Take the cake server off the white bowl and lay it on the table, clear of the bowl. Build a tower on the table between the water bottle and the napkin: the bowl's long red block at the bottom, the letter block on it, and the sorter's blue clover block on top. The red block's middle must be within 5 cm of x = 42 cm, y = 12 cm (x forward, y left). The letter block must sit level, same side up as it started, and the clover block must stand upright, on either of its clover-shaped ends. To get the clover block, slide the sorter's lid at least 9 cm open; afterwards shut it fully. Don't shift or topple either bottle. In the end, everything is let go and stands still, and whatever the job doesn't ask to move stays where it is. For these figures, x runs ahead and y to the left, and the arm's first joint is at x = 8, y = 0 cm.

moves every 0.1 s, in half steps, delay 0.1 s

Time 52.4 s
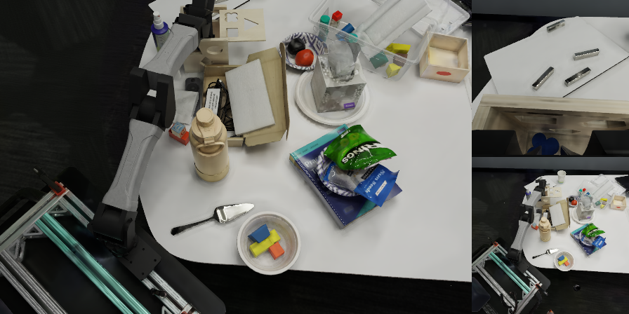C564 R472730469488560579599505511023

R500516496
R500514496
R500512496
R498514496
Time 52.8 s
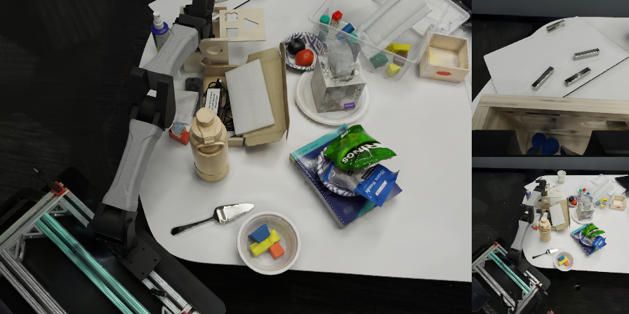C564 R472730469488559580599504511023

R497512494
R497512494
R497512494
R497512494
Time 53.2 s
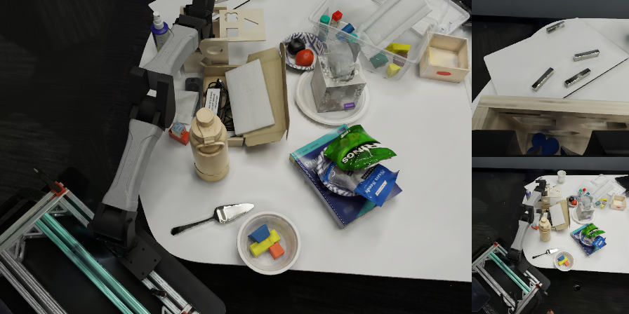C564 R472730469488559580599504511023

R499510494
R499510494
R499510494
R499510494
R497510494
R498510496
R500510496
R500508498
R500506498
R500506498
R500506498
R500506498
R500506498
R500506498
R500506498
R498506498
R500506498
R504510484490504499500
R509512469480510498500
R522510474481516490500
R539510488490522479500
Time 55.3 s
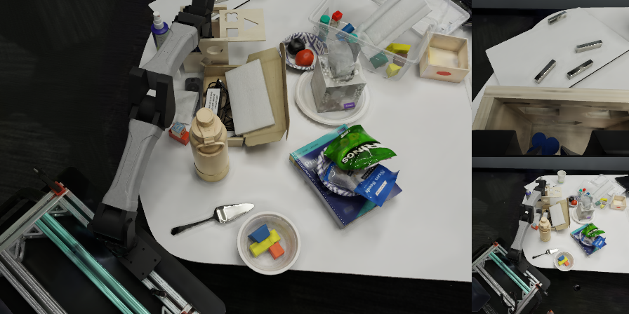C564 R471730464488566574599507509023

R551510505498524474500
R557510509499526470500
R556508519505524471500
R551508527511520473500
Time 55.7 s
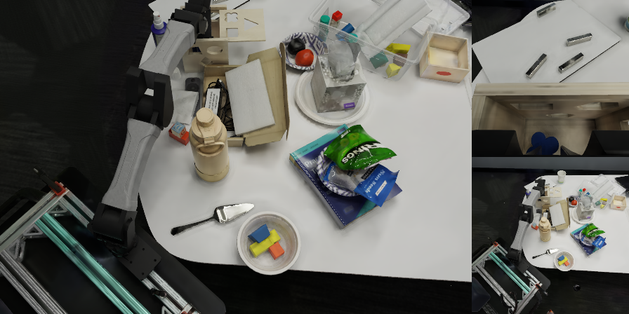C564 R474730465500568574600498502023

R542508524510516479500
R529508513504512484500
R523508508503508488500
R521508508503508490500
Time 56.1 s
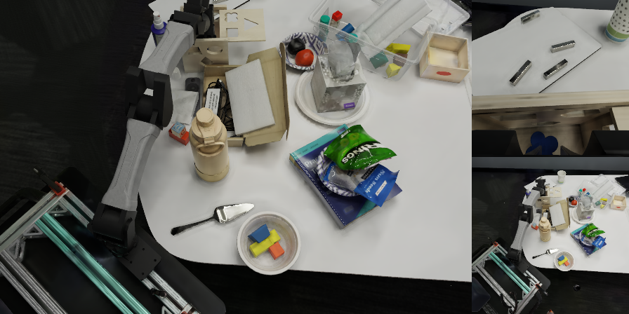C564 R477730467507565576600492497023

R519508506503506492500
R515508507501504492500
R513508505501504494500
R511508505501502494500
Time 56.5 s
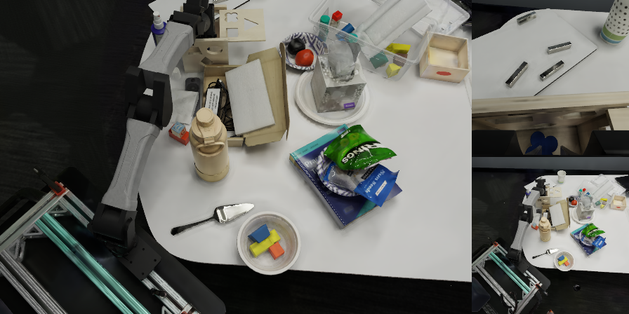C564 R478730467510564576599490495023

R508508503
R504508502
R502510500
R500508500
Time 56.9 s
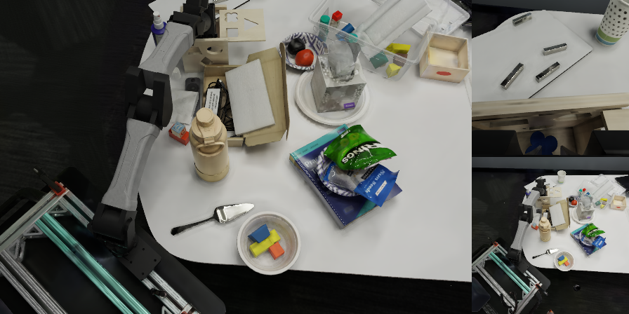C564 R479730468513563577599488494023

R500508500
R500508500
R500508500
R500508500
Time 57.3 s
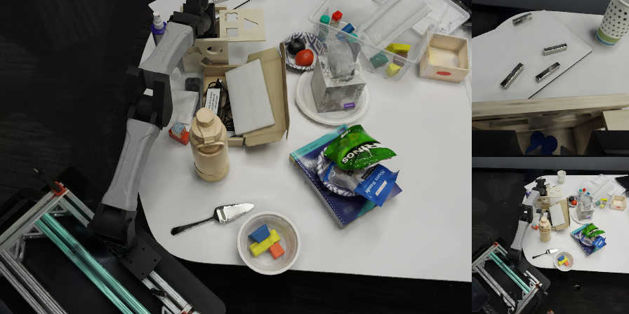C564 R479730468513563577599488494023

R498508498
R498508498
R498508498
R498508498
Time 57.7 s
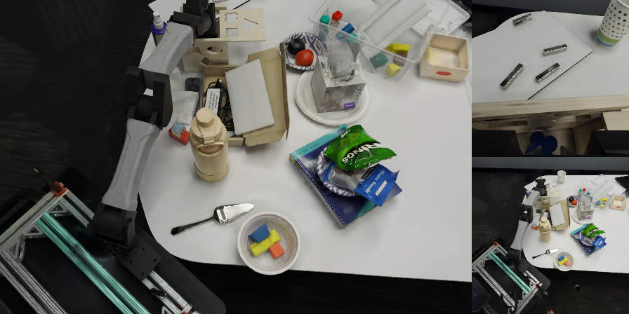C564 R479730468513562577599487494023

R498508498
R503452514512500499500
R507398527526500496500
R504432520516500496500
R501466506506500499500
R501464506
R501462506506500501500
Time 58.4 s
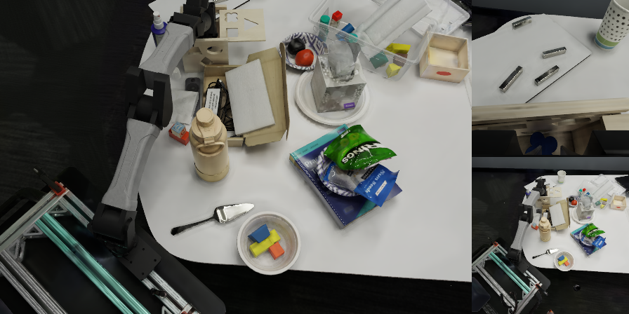C564 R480729469513561578599487494023

R501462506506500499500
R501462508506500499500
R501462506506500499500
R501462508508500499500
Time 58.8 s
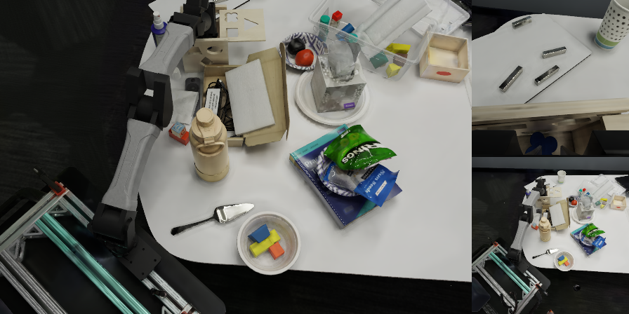C564 R480729469513561578599487494023

R501464506508500499500
R501464506506500499500
R500466504
R501464506506500499500
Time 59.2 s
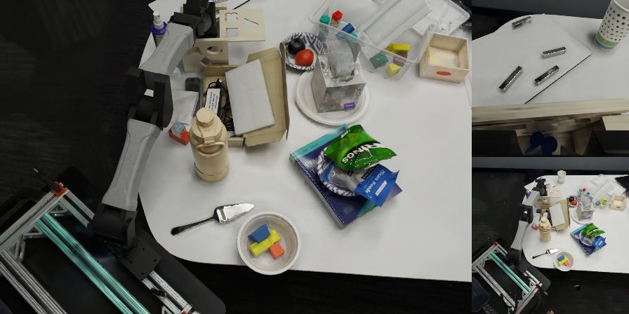C564 R480729469513561578599487494023

R501466506508500499500
R501466506506500499500
R500468504
R501468506506500501500
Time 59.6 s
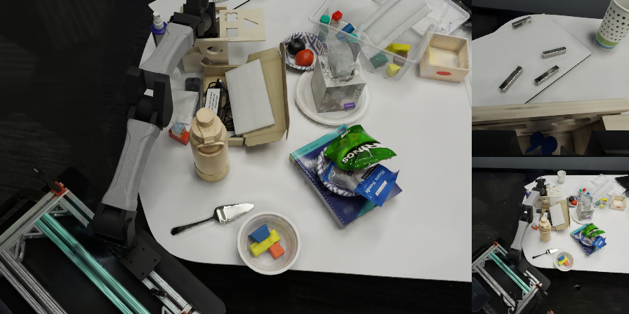C564 R480729469513561578599487494023

R501468508508500499500
R501470508506500499500
R501472506506500499500
R501474508506500499500
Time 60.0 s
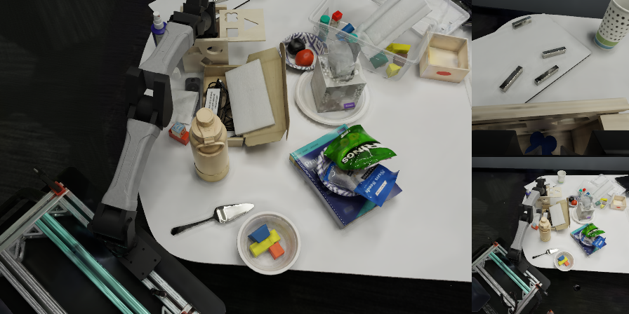C564 R480728469513561578599487494023

R501480506
R503488506
R502492504
R500492504
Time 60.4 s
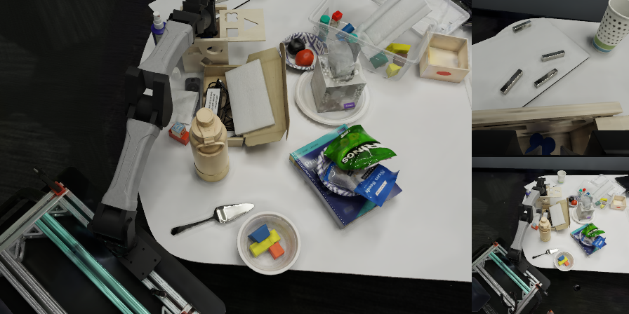C564 R480727469513560579599486494023

R500496502
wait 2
R490500499501498506500
R480502496499496510500
R477506492495494513506
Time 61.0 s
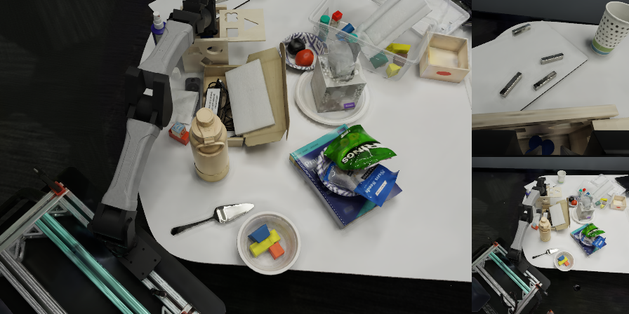C564 R480725470513559580599487493023

R475518488493494511506
R481528488493494509521
R485530489493496507517
R487528489492496505508
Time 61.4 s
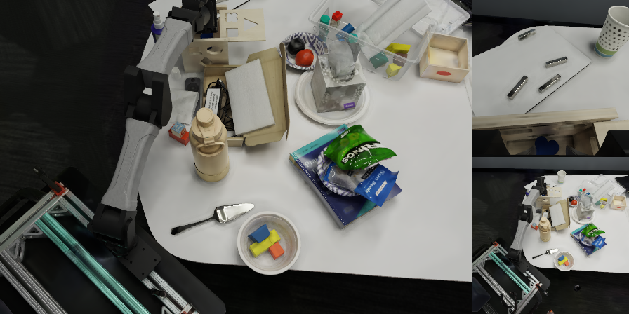C564 R478723470510559580599490495041

R491528491492498505500
R491528491492498505500
R491528491492498503500
R493526491492498503500
R493526491492498503500
R493524493494498503500
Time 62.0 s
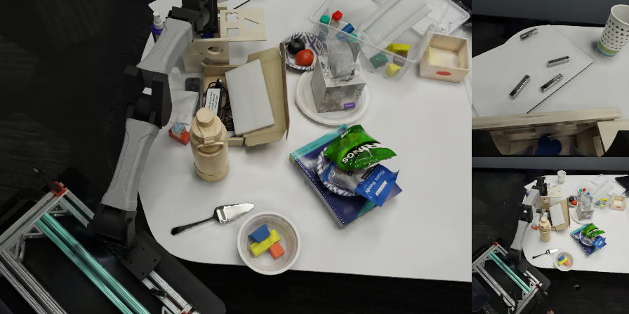C564 R478724469509560579600491496045

R496520496
R496522496
R496520496
R496520496
R496520496
R496518496
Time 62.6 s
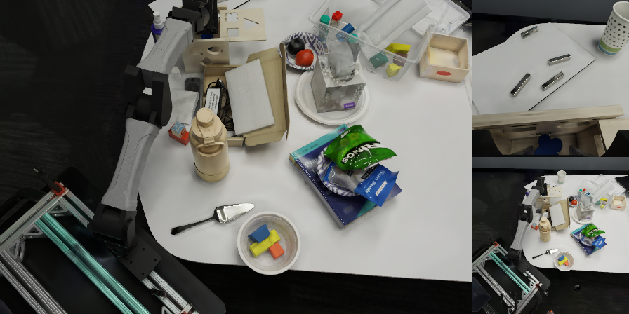C564 R477724469508560579600492496045

R500514498
R502508500
R502504502
R502504502
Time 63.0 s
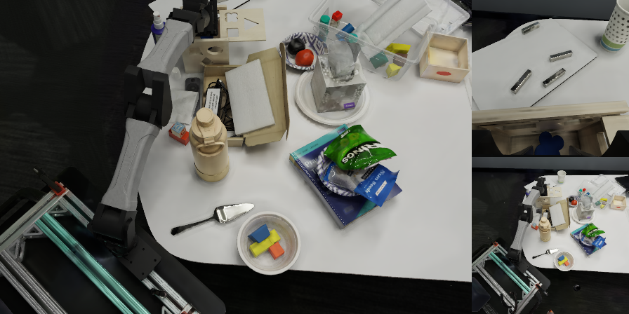C564 R477726468507561579600493496044

R502504502
R502504502
R502504502
hold
R502504502
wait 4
R502492502
R502486502
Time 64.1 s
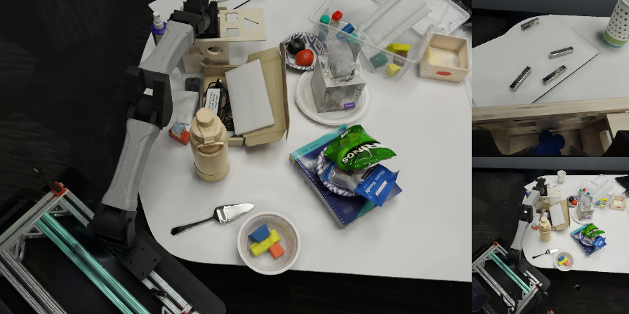C564 R477728468507562578600493496044

R502486502
R502486502
R500488502
R498496500
R496506500500498502500
R495520494494498503500
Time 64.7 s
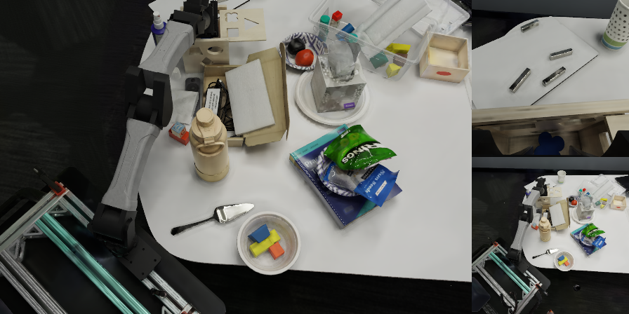C564 R477728469507561579600493496044

R495526492492500503500
R498532496
R497540494494500503500
R497542492492500503500
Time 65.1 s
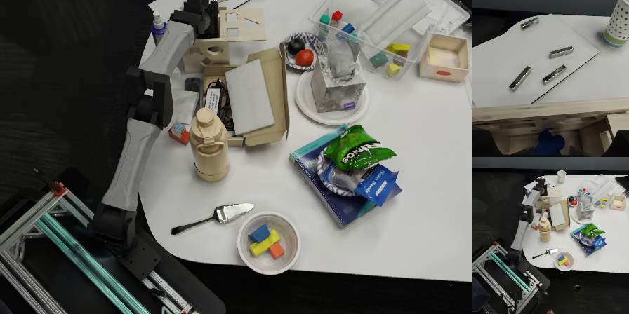C564 R477728469507562578600493496044

R497542490492500503500
R497538490492500503500
R497530492494500503500
R497528492
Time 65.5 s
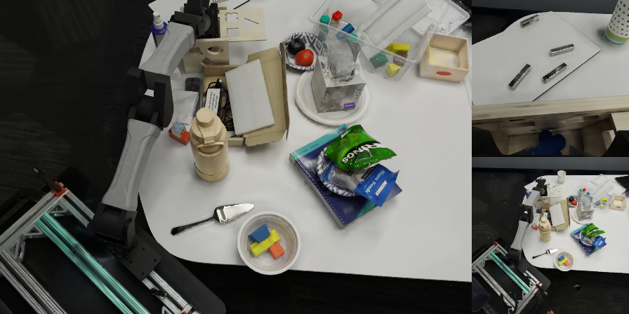C564 R477730468507563577600493496044

R497528492
R497528492
R497524494
R497520494
R498518496
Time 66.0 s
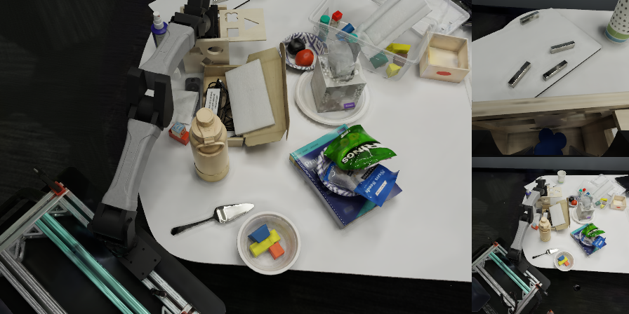C564 R477732468507564577600493496044

R498512496
R498504498
R498504498
R498504498
R498504498
R500504498
R500504498
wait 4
R498502500500500500460
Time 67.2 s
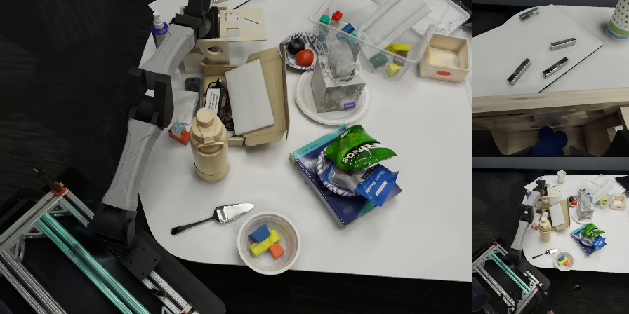C564 R477733468507564576600493496044

R498502500500500500460
R500500500500500500465
R502500500500500500465
R502500500500500500465
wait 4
R502456500504500496490
R504412502509500491490
R506388497511500489490
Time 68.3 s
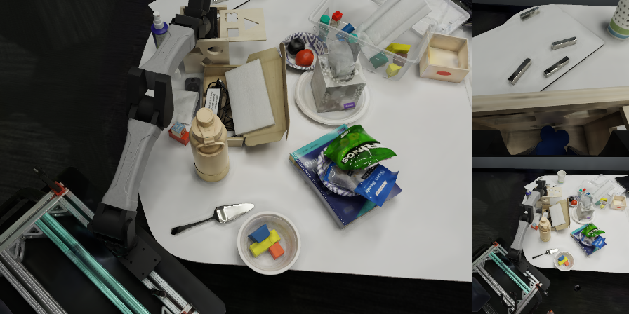C564 R477733467506565576600494497036

R506364497513500489490
R512330497519500488490
R518296502527498489490
R520256502537500486490
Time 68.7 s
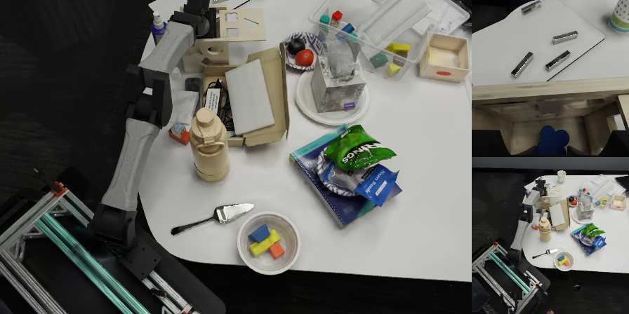C564 R476728464506568573600495497036

R519230506543500486490
R513240485534508483490
R503262466524514480490
R497294430520524480490
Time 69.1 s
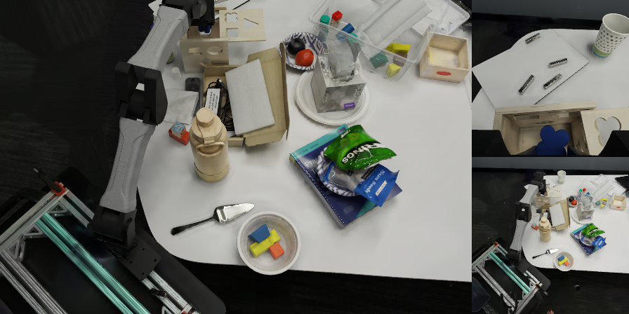C564 R477704461509562578600492495036

R495320402520532482490
R482368375517534490490
R475404366516534498490
R472436358513534505490
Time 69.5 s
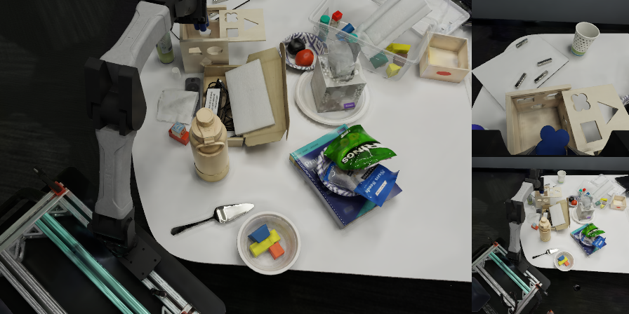C564 R474693442523561576597488481036

R474452358511534507490
R471458362513530507490
R467456369516526504490
R468460373518520502490
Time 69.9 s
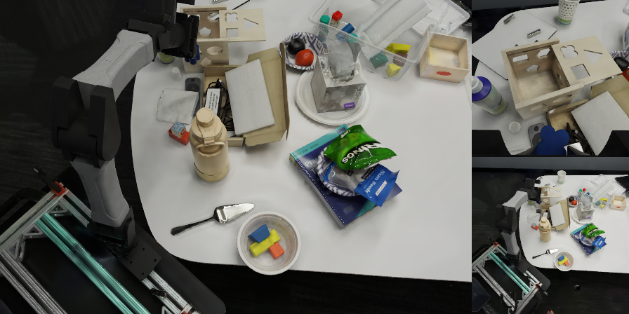C564 R468698417529566569594493467036

R468470374520516500490
R470482376520510498490
R470492376518506496490
R476504400516504494490
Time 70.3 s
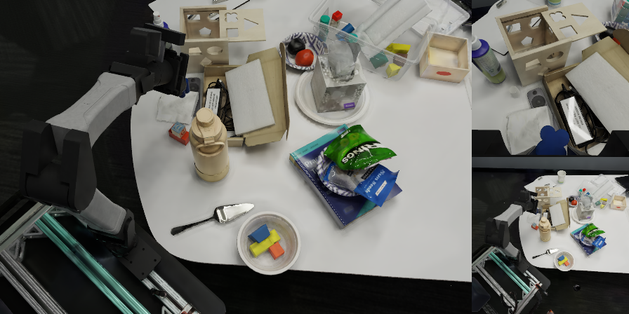C564 R463702396531566568592495462036

R483514423518502494490
R492538457510502495490
R496558476500502498490
R502530496
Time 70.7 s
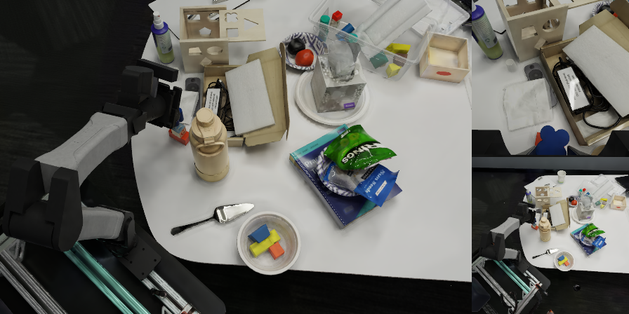C564 R459713382532566568592496462036

R502502504
R505474512512502495490
R506466516514502495490
R505468514512502495490
